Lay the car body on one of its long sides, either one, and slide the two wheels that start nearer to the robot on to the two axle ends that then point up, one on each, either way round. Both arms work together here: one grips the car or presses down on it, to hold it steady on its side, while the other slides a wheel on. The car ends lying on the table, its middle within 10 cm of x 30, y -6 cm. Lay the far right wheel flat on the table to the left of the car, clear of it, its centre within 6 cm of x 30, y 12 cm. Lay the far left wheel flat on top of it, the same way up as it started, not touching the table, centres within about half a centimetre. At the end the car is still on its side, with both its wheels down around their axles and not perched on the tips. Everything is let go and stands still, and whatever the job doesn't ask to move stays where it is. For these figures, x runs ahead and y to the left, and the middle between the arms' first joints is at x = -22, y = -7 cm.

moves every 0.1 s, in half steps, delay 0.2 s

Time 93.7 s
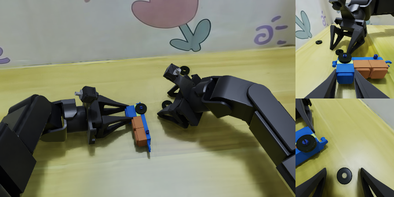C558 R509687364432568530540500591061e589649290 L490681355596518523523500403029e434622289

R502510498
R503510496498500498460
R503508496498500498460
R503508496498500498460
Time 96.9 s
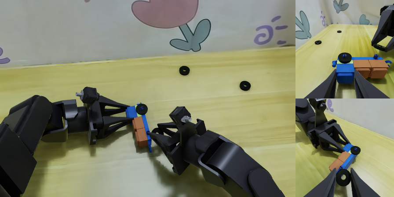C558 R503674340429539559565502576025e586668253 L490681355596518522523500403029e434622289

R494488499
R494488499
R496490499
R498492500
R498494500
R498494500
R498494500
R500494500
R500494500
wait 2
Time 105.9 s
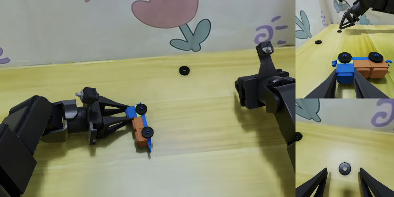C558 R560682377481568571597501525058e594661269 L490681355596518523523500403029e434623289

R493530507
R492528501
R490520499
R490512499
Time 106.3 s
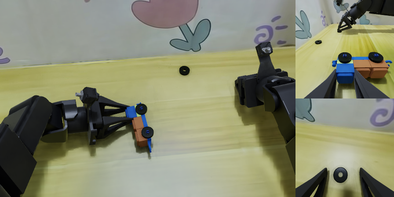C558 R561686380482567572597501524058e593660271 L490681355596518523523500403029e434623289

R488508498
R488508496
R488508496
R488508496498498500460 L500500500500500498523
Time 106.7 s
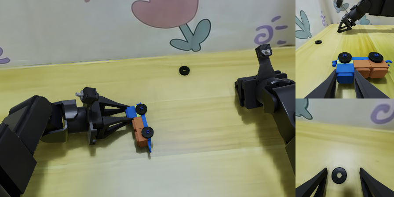C558 R562687380482567572597501524058e593660271 L490681355596518523523500403029e434623289

R488508496498498500460 L500500500500500498523
R486508496498498500460 L498500502500498498520
R484508496498498500475 L501494504
R486508496498498500476 L502494502
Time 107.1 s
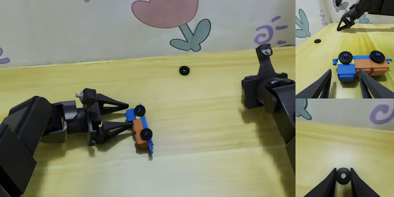C558 R562687381482567572597500523025e593660271 L490682354596519522522500403049e434623289

R491508495498498500475 L502494502
R493508495 L500494502
R493496495 L488494500
R492482497 L478494497
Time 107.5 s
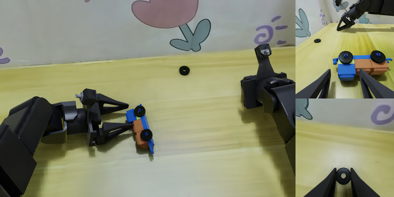C558 R561687381482567572597500524025e593660271 L490682354596519522523500403051e434623289

R478460495 L457494492
R466440495 L433492487
R433414490508496503490 L400492478499496510500
R407396487509494505490 L385488470498492516500
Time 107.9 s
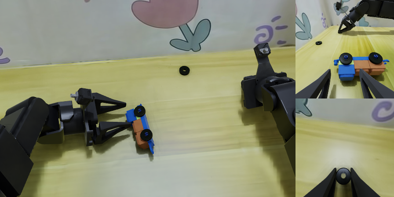C558 R561686379484571569597499523025e592660272 L487680353596516523523500403051e431622287

R379400485513480508490 L377478466498488512500
R371414484513470508490 L381480459498490512500
R376440478507466505490 L390482460498490512500
R372452474507462507490 L394476463499490510500
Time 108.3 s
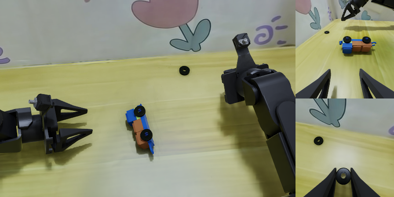C558 R545675375478571567595499531025e586661273 L464679348593525528529499404051e416618278

R368460473507458507490 L411480471499492510500
R368466473505456505490 L428486478499492508500e463488458
R372474476503458505490 L456488486499496504500e478496471
R372484474501458504490 L467492487499498504500
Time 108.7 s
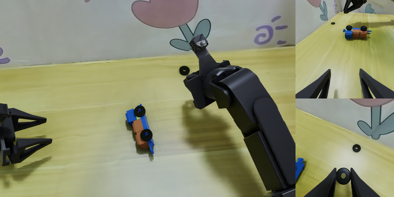C558 R521669369460570559582499557025e581659277 L445676341588533534536500407051e405614268

R373492470499458504490 L479496491
R373492472499458504490 L484496496
R373496472499460504490 L490496497
R373502472499462504490 L492498497
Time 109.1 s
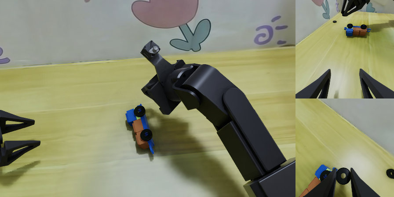C558 R496669363443569544561499579025e574655285 L440675340587534535537500407051e402613265

R377520468497468504490e447456547 L492498497
R383532469498474502490e443452544 L492496497
R408552477498484498490 L492498497
R424560481 L494498499
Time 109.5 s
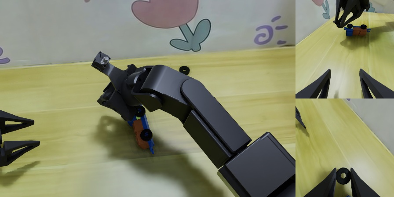C558 R472671358432568529539500592025e564648293 L440675340587534535537500407051e402613265

R448554483
R465542487
R482520499
R488510500
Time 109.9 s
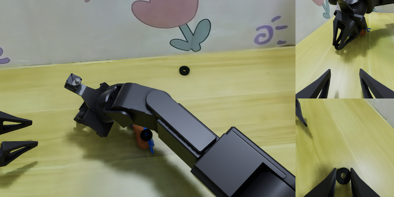C558 R460684354432569525535501594025e555643296 L439674339587534535537500407051e402613264

R486498500e498486514
R486498498e500484514
R496500499
R501498504
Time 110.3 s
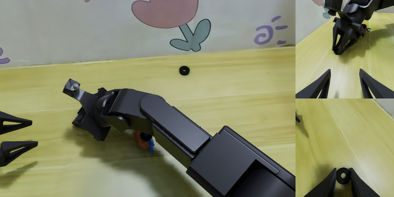C558 R458687354431568525535501594025e553641297 L439674339587535535537500407051e402613264

R501496504
R501496504
R501496504
R501496504
R501496504
R501496504
R502496502
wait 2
R500496502
hold
R500496502502500500522
R502498502502500500522
R502500502500500500518
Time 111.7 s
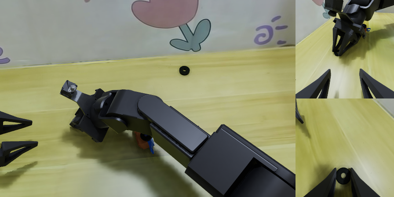C558 R457687353431568525534501594026e553640298 L439674339587535535537500407051e402613264

hold
hold
hold
hold
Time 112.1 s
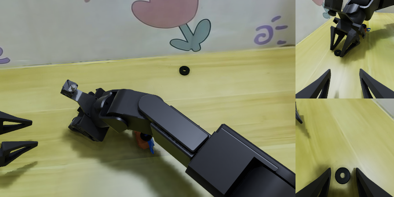C558 R457687354431568525534500594044e553640298 L439674339587535535537500407051e402613264

R505488497
R509478495
R518456499
R525446495
R549434509501510506500
R568426520501518506500e568518493
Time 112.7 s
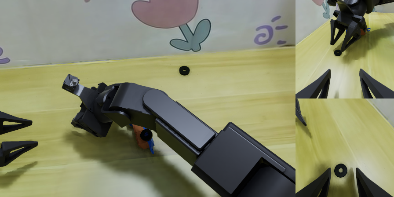C558 R460682354433570525534500594044e557641299 L439674339587535535537500407051e402613264

R590448537503530507506e573524486
R606476551506540501506
R605502543500546502508
R603506543500546502505
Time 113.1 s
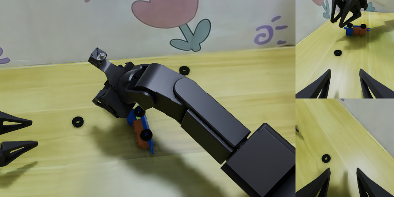C558 R476670362437568537551500586048e568644297 L439674339587535535537500407051e402613264

R606500549502548502507
R610498554502548502505
R608508550500540502506
R610518552500534502500
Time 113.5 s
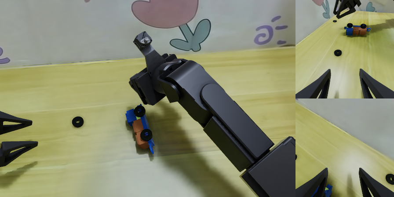C558 R498670374454568557578500563056e576649292 L439674339587535535537500407051e402613264

R602536547498520500500
R593554541496508497500
R566560532494506497500
R543550526494506497500
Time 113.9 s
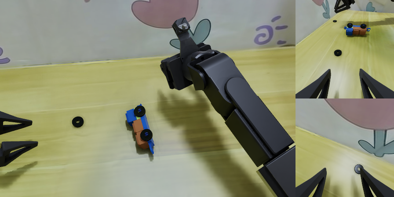C558 R517672384463566566587500549061e582649291 L439674339587535535537500407051e402613264

R508532515
R499526510
R494520501
R494512497
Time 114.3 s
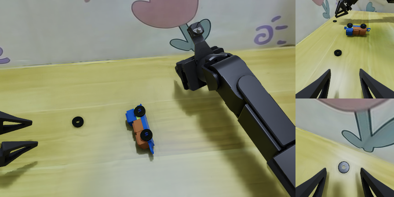C558 R524679388466567566588499547061e585648292 L439674339587535535537500407051e402613264

R490504497
R490504497
R490504497
R490504497
R490504497
R490504497
R490502499
R492502499
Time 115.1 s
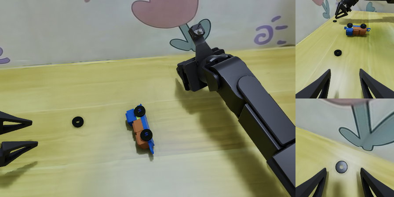C558 R525681389467568565589499546061e585648293 L439674339587535535537500407051e402613264

hold
hold
hold
R497508510
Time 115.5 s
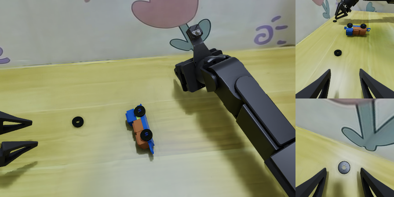C558 R524682388466568565588500547061e584648293 L439674339587535535537500407051e402613264

R491518519
R492524517
R492526511
R498526502
R500522498
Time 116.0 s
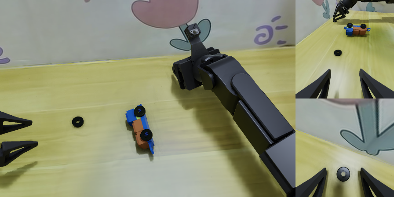C558 R523684391466567565589501546061e582646295 L439674339587535535537500407051e402613264

R498512500
R496510497
R494508497
R494506497
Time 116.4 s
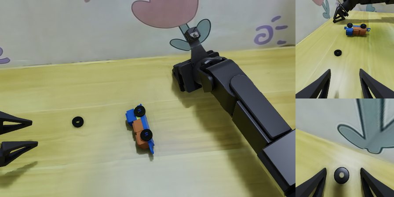C558 R523687392466568565589501546061e581646295 L439674339587535535537500407051e402613264

R497506495500498498460
R497506495500498498460
R497508495498498498460
R497508495498498498474
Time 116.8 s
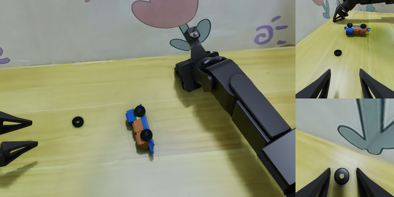C558 R523687392466567565589501546036e581646295 L439674339587535535537500407051e402613264

R497506495500500498475
R499506496500500500475
R498504498500498500475
R500492498
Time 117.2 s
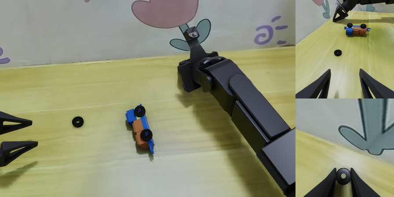C558 R523687392466567566589500546025e581646295 L439674339587535535537500407051e402613264

R500480498
R487460490
R474446482
R444424466505494505490
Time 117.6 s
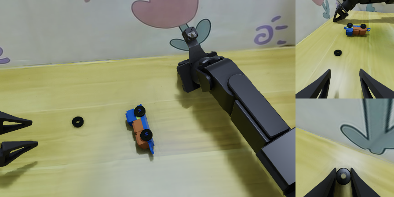C558 R522687391467570564589500546025e580646295 L439674339587535535537500407051e402613264

R422416451505490505490
R398424439509470505490
R389438430509452507490
R403466428503444505490
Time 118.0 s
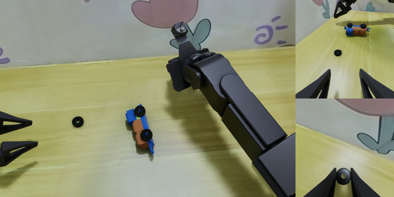C558 R513676384464571561586500551025e579648294 L439674339587535535537500407051e402613264

R407480430504440503490
R412490435504442501490
R415488446504448503490
R413508445502464502490
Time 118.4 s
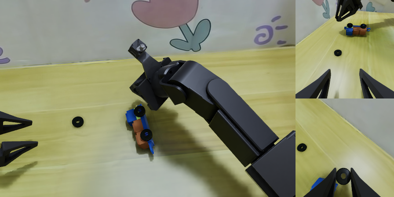C558 R490673367440569541557501582025e576647295 L439674339587535535537500407051e402613264

R409526443500478500490
R424532451500488500490
R442530466
R468528485
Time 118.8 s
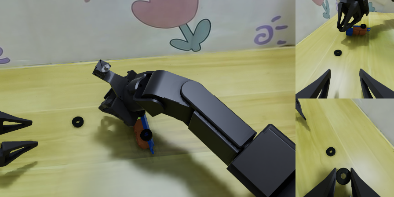C558 R473675355431568526535500594025e569644298 L439674339587535535537500407051e402613264

R477530491
R484522498
R488512500
R493502503
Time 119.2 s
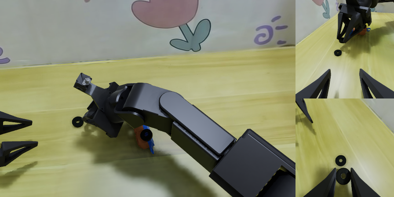C558 R465680352431568525534500594025e563644297 L439674339587535535537500407051e402613264

R499496504e503492508
R499492506e505492509
R503490508
R508488515
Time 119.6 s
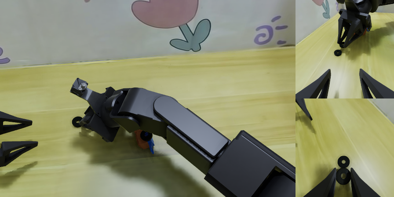C558 R463682351431569525534501594025e561644297 L439674339587535535537500407051e402613264

R508490513
R507492511
R505494507
R505496505
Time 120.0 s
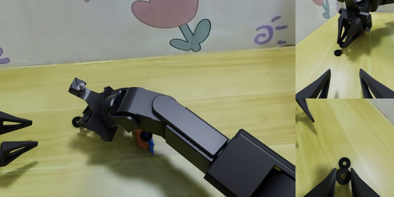C558 R463681351431568525534500594025e561643298 L439674339587535535537500407051e402613264

R505498505
R507500505
R505500505
R504500503
hold
